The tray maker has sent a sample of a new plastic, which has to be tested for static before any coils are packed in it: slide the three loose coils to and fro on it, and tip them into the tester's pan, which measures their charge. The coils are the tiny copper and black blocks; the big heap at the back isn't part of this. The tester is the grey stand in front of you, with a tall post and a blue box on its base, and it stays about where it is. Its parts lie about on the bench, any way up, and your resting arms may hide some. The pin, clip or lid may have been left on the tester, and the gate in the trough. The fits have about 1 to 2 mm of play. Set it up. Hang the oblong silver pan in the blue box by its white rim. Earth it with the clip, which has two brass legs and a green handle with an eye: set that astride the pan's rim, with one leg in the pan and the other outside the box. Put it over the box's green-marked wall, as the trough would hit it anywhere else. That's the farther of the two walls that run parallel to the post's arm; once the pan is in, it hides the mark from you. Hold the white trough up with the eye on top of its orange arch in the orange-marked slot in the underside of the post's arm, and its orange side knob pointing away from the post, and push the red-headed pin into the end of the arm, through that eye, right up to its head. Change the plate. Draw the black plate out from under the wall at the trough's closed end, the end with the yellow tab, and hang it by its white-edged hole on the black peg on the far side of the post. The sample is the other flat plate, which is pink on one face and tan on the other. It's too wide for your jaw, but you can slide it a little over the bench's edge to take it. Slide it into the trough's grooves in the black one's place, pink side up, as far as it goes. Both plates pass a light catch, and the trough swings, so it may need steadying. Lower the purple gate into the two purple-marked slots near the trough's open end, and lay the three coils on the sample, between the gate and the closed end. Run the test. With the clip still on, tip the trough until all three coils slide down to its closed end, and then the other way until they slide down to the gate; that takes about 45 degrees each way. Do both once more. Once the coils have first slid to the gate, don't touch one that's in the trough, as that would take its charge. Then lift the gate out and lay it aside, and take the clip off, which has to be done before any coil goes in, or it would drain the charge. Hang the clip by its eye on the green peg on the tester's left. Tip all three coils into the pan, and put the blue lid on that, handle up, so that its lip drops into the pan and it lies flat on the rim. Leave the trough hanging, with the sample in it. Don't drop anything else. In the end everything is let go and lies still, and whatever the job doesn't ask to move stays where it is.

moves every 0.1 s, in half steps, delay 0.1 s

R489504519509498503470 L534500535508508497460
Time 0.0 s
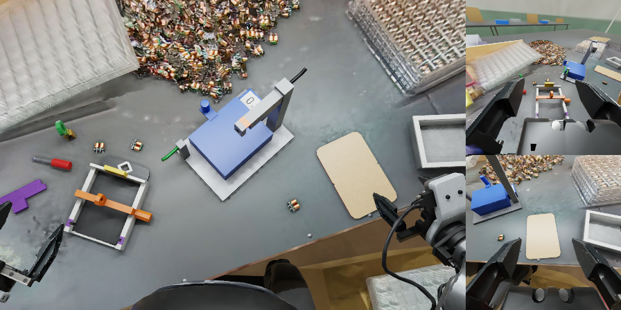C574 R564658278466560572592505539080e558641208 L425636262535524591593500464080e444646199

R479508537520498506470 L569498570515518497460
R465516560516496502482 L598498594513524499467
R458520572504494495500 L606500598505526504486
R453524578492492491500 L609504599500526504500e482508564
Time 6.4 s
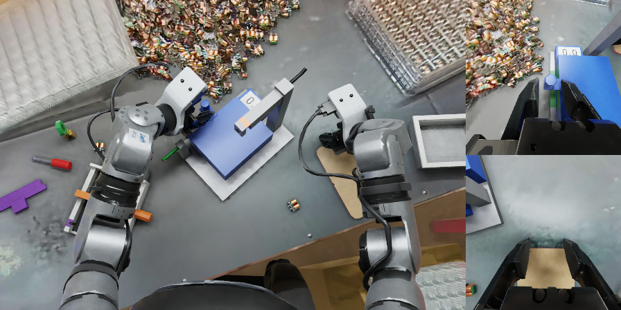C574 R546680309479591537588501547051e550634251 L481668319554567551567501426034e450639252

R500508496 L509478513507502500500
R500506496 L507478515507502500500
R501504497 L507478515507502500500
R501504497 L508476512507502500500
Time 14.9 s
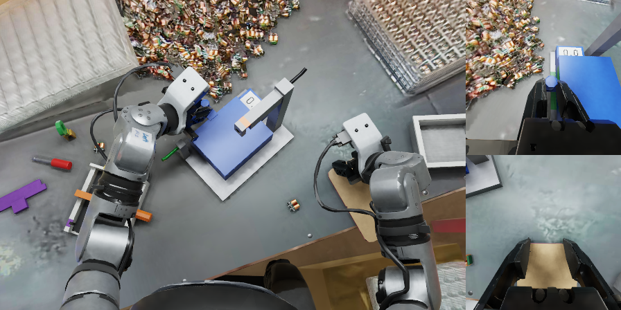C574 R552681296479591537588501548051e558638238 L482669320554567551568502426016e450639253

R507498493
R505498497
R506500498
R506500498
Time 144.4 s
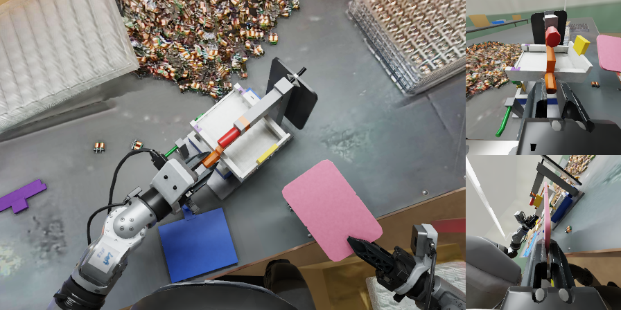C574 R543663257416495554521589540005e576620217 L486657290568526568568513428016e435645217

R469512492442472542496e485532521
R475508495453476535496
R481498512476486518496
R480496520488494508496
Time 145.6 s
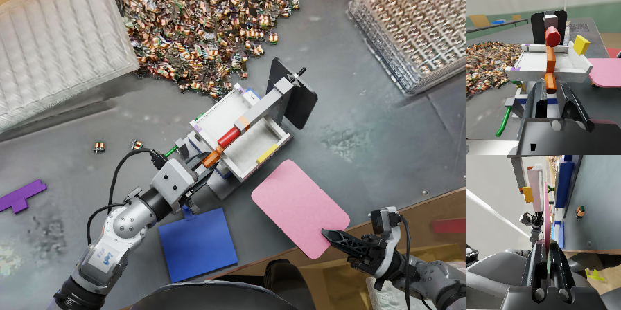C574 R534665260410491542493600506005e573627222 L486657290568526568568513428016e435645217

R503492505
R503492505
R502492503
R502492506
R500494504
R500496504
R502496503
R502496503
R502496503
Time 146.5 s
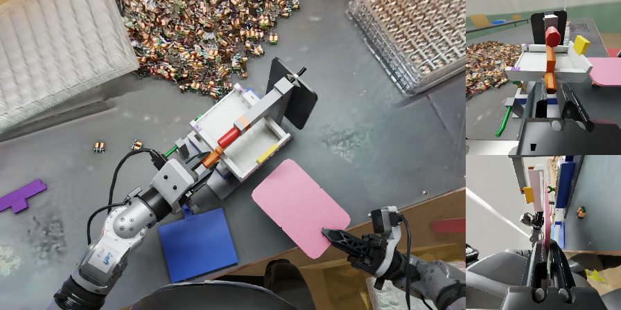C574 R534664260410490542492599507005e573627222 L486657290568526568568513428016e435645217

R500496504
R500496504
R501496502
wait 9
R497496509
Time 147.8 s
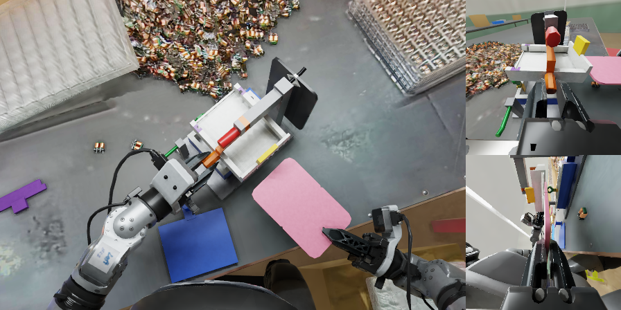C574 R534664260410489542492599508005e573627222 L486657290568526568568513428016e435645217

R494494516503504501496
R493492519
R493492519503506501496
R494494513e494512487
R493494514e491514487
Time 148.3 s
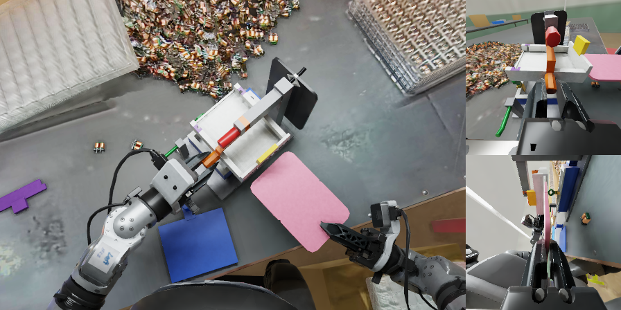C574 R533663263411489543492599510005e573627222 L486657290568526568568513428016e435645217

R490496514
R490498514
R493500507
R495500503
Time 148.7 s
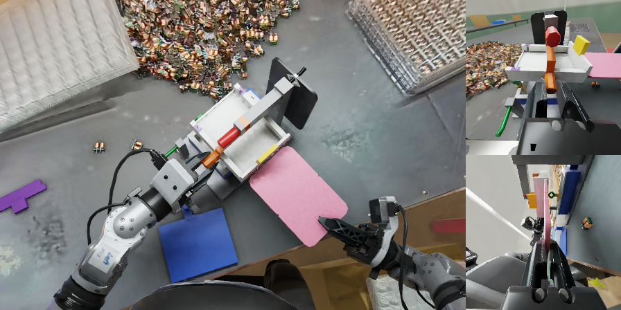C574 R532662265411489544493599510005e572628221 L486657290568526568568513428016e435645217

hold
hold
R497500502
hold
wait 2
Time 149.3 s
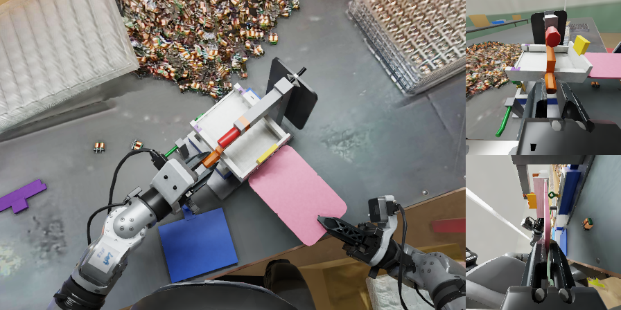C574 R532662265411489544493599510005e572629221 L486657290568526568568513428016e435645217

hold
R497500502
R495500503
R495500503502502499496
R496500505
R496498505
R496498505e494510487
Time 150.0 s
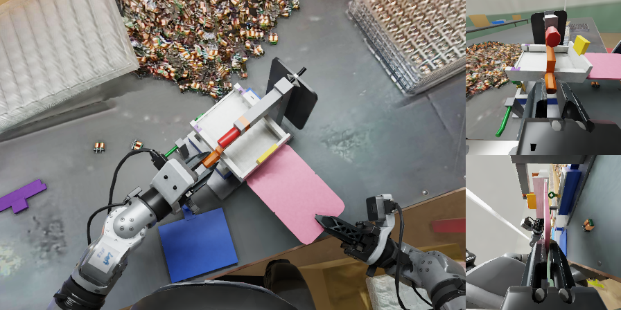C574 R531662265411489544493599510005e572629221 L486657290568526568568513428016e435645217

R496498505500504500496e493512485
R496498505
R497498509
R490498511
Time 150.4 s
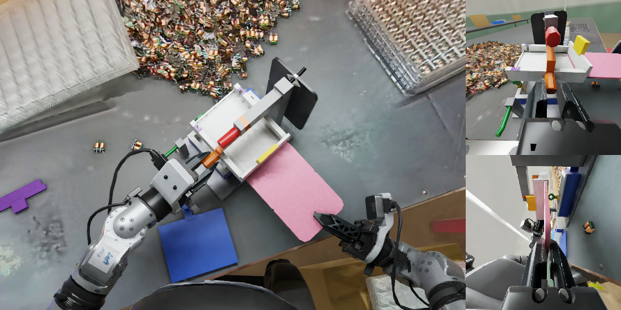C574 R530662266412490546494599510005e571630219 L486657290568526568568513428016e435645217

R489498512
R489498512
R487498513
R490498511e491512497
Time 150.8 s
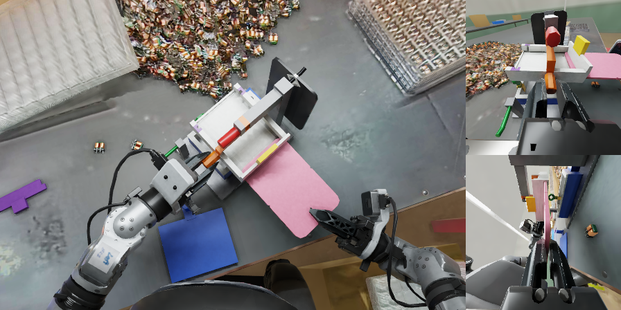C574 R528662268411490545494599510005e570631220 L486657290568526569568513428016e435645217

R491498513e490514495
R493498512
R491498513
R490498514
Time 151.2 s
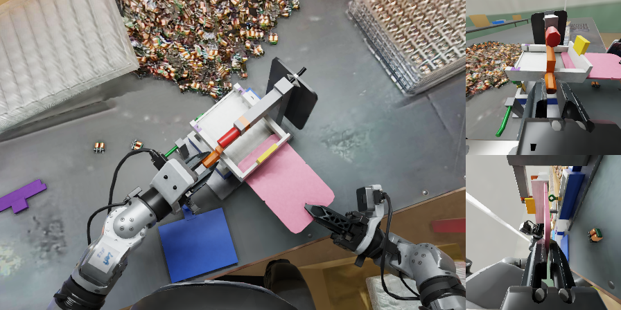C574 R526662270412489545493599510005e569633220 L486657290568526569568513428016e435645217

R488498515
R493498512
R493498512
R491498513
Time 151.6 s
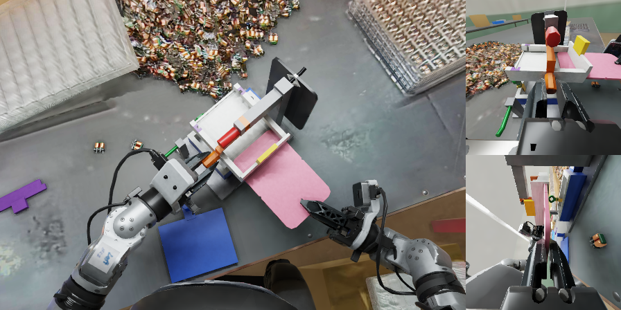C574 R525661272411490545494599510005e568634221 L486657290568526569568513428016e435645217

R488498515
R488498515
R488498515
R493498512e488512500
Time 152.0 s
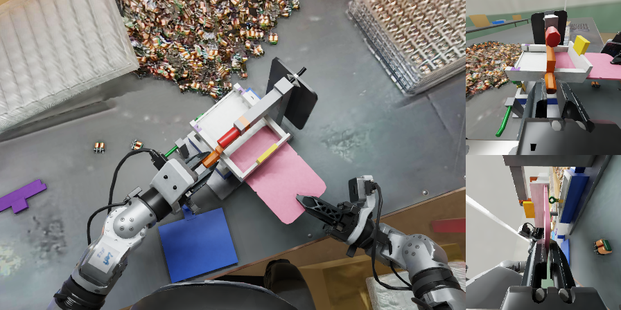C574 R523661274411490545494599510005e567635222 L486657290568526569568513428016e435645217

R493498512e487514499
R491498513
R491500513
R490498514
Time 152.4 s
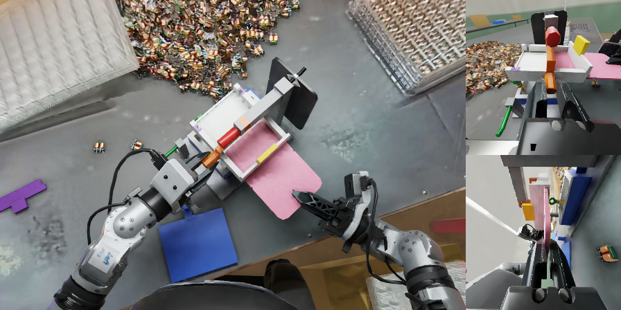C574 R521661275412489545493599510005e566636222 L486657290568526569568513428016e435645217

R489498516
R493498514
R493498514
R493498514
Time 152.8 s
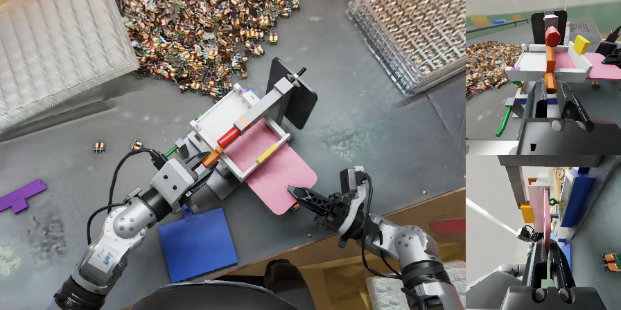C574 R519661277411490545494599510005e565637224 L486657290568526569568513428016e435645217

R489498516
R489498516
R489498516
R491498513
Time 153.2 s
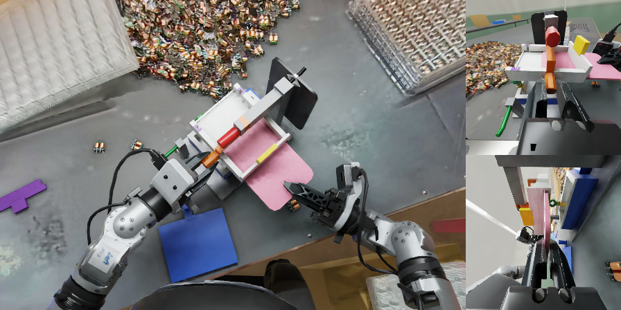C574 R518660279411490545494599510005e564638225 L486657290568526569568513428016e435645217

R493500514
R491498515
R489500516e485510507
R489498516e484512505
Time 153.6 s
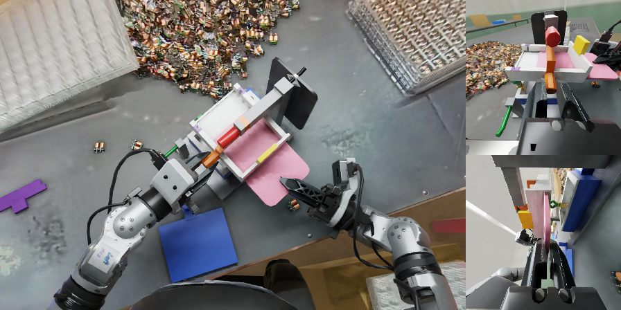C574 R516660281411489545493599510005e563638226 L486657290568526569568513428016e435645217

R489498516
R493500512
R491500513
R491500515
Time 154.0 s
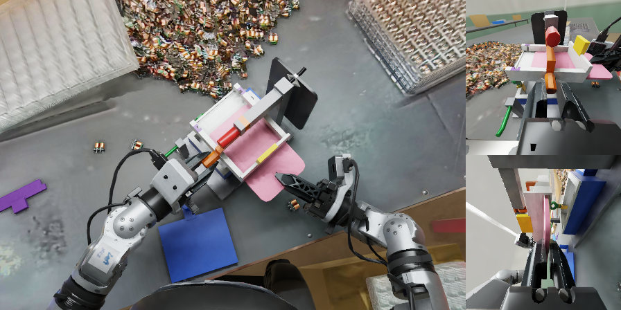C574 R514660283411489545493599510005e561640227 L486657290568526569568513428016e435645217

R489498516
R489500516
R489500516
R491500515
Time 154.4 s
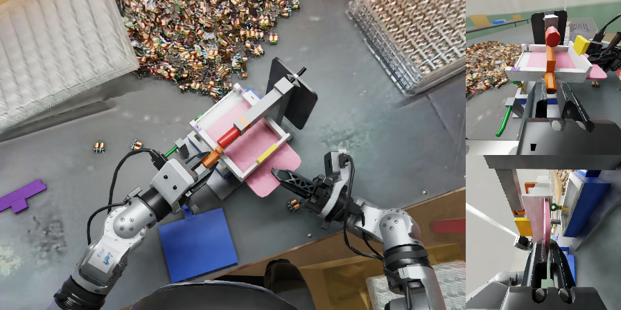C574 R512660285411489545493599510005e560640229 L486657290568526569568513428016e435645217

R491500513
R490500514
R487498518
R487498518
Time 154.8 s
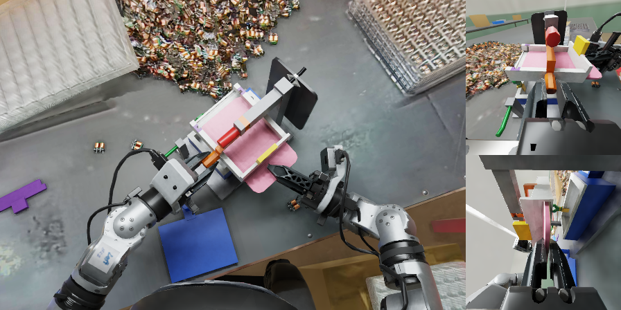C574 R511659286411489545493599510005e559641231 L486657290568526569568513428016e435645217

R487500518
R491500513
R495500510
R500500500500500500496
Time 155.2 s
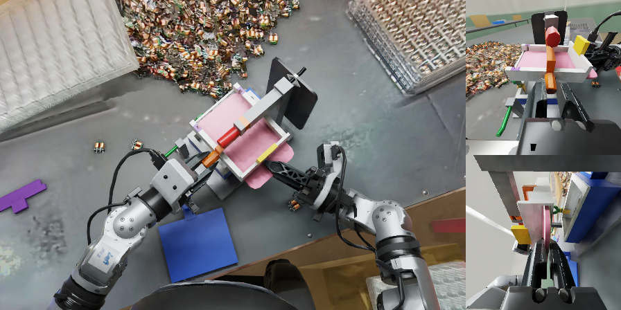C574 R510659288411489545492599510005e558641232 L486657290568526569568513428016e435645217

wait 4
R498500501500500500514
R498500501500500500510
R498500501500500500507
R498496501
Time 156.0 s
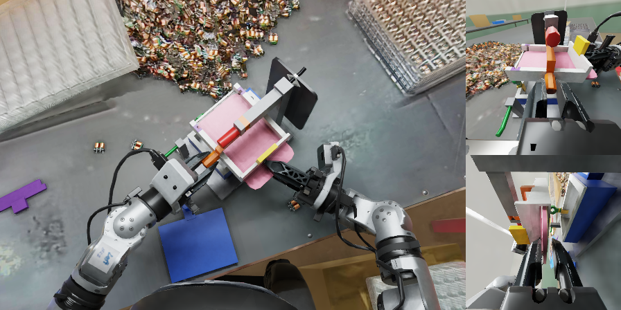C574 R510660288411490545494599509015e558641232 L486657290568526569568513428016e435645217

R498496501
R498496501
R502496496
R506496491
R508498490
R505498492
R501498494
